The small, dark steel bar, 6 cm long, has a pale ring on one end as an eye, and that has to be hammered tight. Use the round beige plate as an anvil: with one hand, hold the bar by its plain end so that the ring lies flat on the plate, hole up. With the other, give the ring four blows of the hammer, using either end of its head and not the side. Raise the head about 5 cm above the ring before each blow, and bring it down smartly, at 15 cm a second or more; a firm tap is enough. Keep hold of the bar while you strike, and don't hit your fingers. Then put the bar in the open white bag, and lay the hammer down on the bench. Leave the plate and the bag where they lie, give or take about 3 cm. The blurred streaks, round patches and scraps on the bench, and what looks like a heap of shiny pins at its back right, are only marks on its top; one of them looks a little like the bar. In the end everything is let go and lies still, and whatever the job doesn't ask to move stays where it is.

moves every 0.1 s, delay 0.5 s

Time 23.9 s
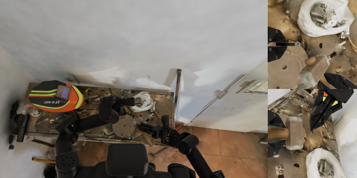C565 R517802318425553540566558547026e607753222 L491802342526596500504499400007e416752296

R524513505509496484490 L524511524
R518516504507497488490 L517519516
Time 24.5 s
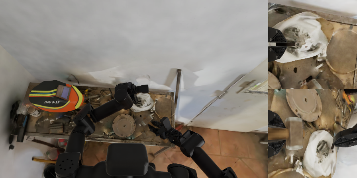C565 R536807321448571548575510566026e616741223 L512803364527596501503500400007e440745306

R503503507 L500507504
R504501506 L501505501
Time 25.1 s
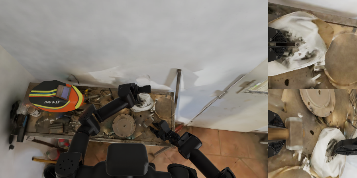C565 R539817321452573549573502568026e615742223 L516814368527596501504500400007e446745305

R505500504
R505500504
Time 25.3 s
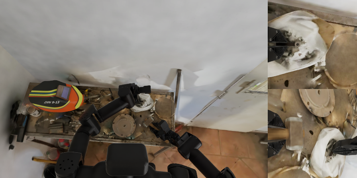C565 R539817321452572549573502568026e615742223 L516815367527596501504500400007e446745305

R504501503
R503501502
R502500501
hold
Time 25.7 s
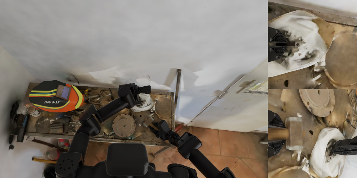C565 R539817321452572550573502568026e615742223 L516815368527596501504500400007e446745305

hold
hold
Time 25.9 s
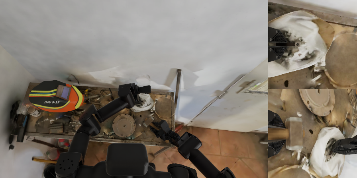C565 R539817322452572550573501568026e615742223 L516815368527596501504500400007e446745305

R501500500500500500531 L500500500500500500519
R501500500500500500531 L500500500500500500519
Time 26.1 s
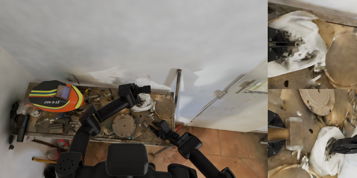C565 R539817322452572551573501568025e615742223 L516815368527596501504500400007e446745305

R500501499500500500527 L500500500500500500516
R498503497499500500511 L500500500500500500506
R498502497
R498501499
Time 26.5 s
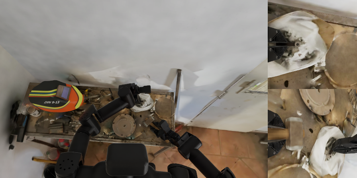C565 R540817322453572551574501568026e615742223 L516815368527596501504500400008e446745305

hold
hold
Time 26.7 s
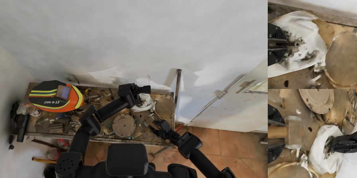C565 R540816323453572552574500568048e615742223 L516815368527596501504500400022e446745305

hold
L500499500
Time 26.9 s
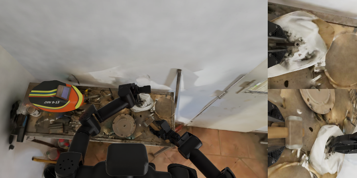C565 R540817323453572551574500568054e615742223 L516815368527596501504500400025e446745305

R501495498 L499492500
R502490497 L497485500
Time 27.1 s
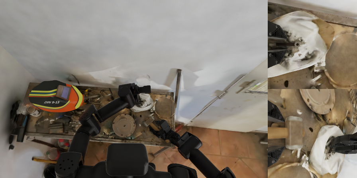C565 R540817323453572551574500568054e615742223 L516815368527596501504500400025e446745305

R505480496500499499507 L492475501500500501510
R507474494500499499507 L488469502500500501510e482484511
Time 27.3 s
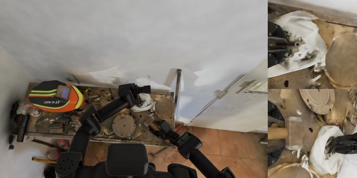C565 R540817323453572551574500568054e615742223 L516815368527596501504500400025e446745305

R512472490501500499514 L483463503501500500517e475481512
R516474484501500499511 L476461505502500500512
R514482483500500499507 L479470504502500500508
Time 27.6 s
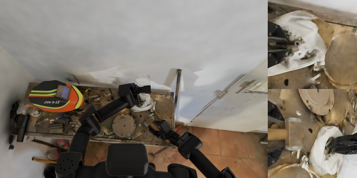C565 R540815322453572551574501568054e616741223 L516814367527596501504500400025e446745305

R510490485 L485480503
R505496491 L492490500
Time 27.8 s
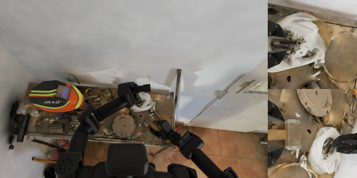C565 R540811321452572550573501568057e617738223 L515809367527596500504499400030e444743307

R503499497 L496496500
hold
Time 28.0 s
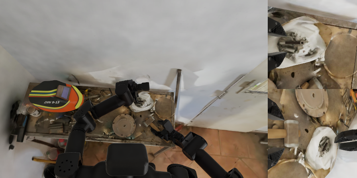C565 R543805319452571551574500568065e620732221 L512801367527596500504499400039e439739309

hold
hold
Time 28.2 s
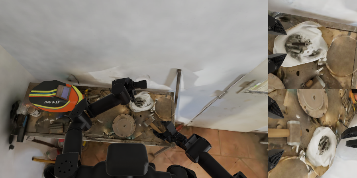C565 R546801316453572551573500568069e621727217 L508796367527596501504500400044e435737310

hold
hold
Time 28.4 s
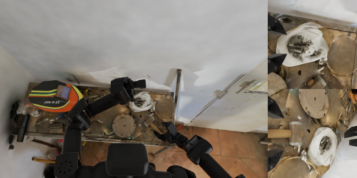C565 R546801315453572551574500568069e620727215 L507794368527596502504501400044e433736310

hold
hold
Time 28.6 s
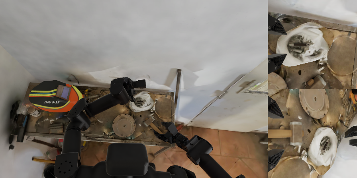C565 R547801315453572551574500568069e620726215 L507794367527596502504501400044e433736310

hold
hold
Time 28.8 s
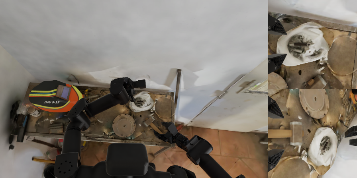C565 R547801315453572551574500568069e620726215 L506794367527596502504501400044e433736310

hold
hold
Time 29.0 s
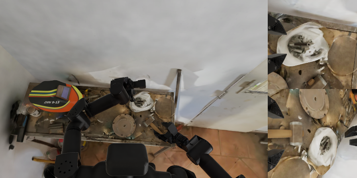C565 R547801315453572551574500568069e620726215 L506794367527596502504501400044e433736310

hold
hold
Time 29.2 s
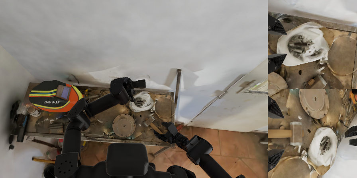C565 R547801315453572551574500568069e620726215 L506794367527596502504501400044e433736310

hold
hold
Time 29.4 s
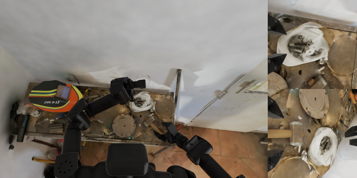C565 R547801315453572551574500568069e620726215 L506794367527596502504501400044e433736310

hold
hold
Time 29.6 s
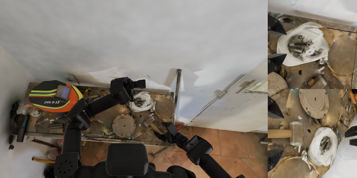C565 R547801315453572551574500568069e620726215 L506794367527596502504501400044e433736310

done
